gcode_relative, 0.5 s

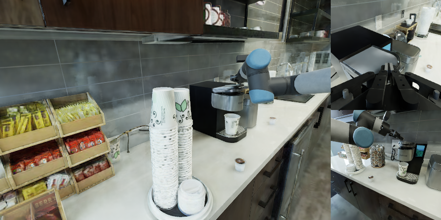R 683 -298 369, 64 -64 -42, -71 -71 0, 1. Camera 164 510 516, 81 -51 -31, -55 -83 -6

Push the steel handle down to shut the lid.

G91 G1 X-2.5 Y-0.1 Z-8.3 A0.0 B0.0 C0.0 S0.0
